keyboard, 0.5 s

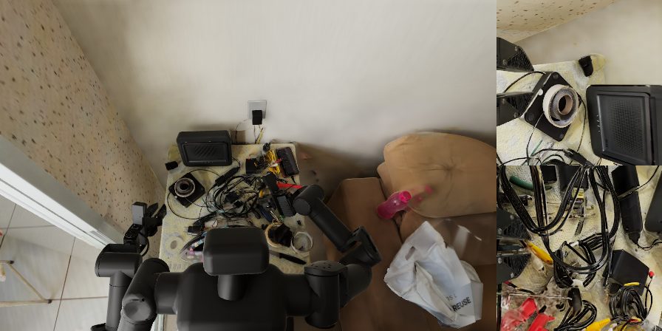R 70 1284 539, -34 84 42, 85 8 51, 17. L -366 1177 456, 14 59 80, 99 0 -17, 26. Camera 1302, 0 87 48, 100 0 0

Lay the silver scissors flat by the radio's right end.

R> x17
